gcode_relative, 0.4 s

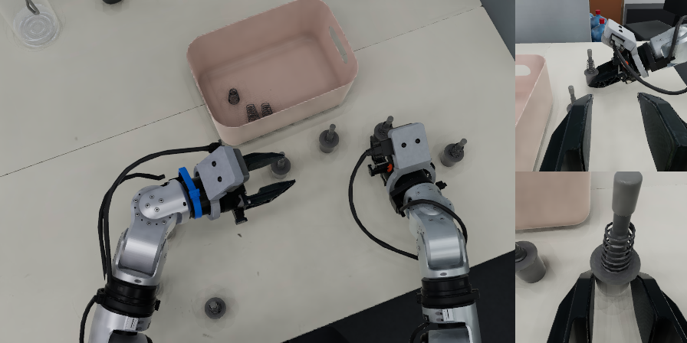R 345 -277 38, 87 -4 -50, -4 -100 0, 26. L 310 -96 159, 3 -98 -18, -100 -4 2, 33. Camera 73 17 954, 29 -10 -95, -32 -95 0

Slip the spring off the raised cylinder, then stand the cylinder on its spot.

T1 G91 G1 X-21.1 Y63.9 Z39.0 A0.3 B-0.1 C21.5 S12.4
T2 G91 G1 X0.0 Y0.0 Z0.0 A0.0 B0.0 C0.0 S34.3
